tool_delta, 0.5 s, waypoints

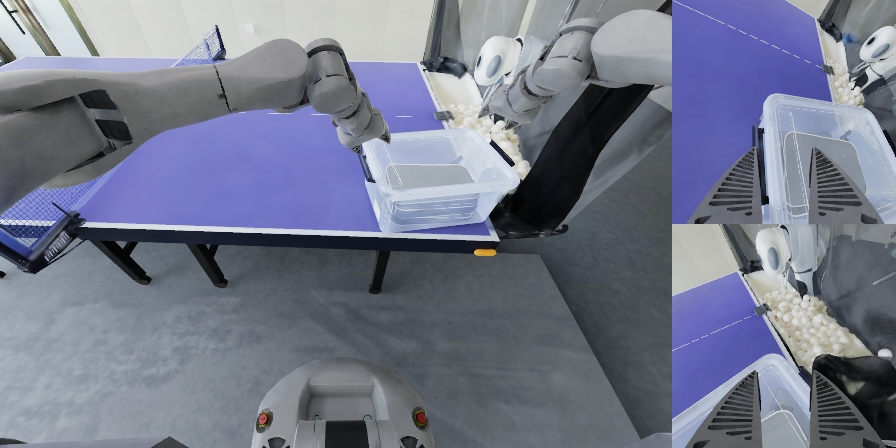R 448 378 722, 21 69 69, 87 19 -45, 69. L 100 405 638, 34 73 59, 91 -42 0, 69. Base. Head 0 49. Camera 650, 0 75 66, 100 0 0

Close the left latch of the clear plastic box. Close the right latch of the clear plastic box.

R518521536492505544501 L501499499500500500501 B500500500 E500500
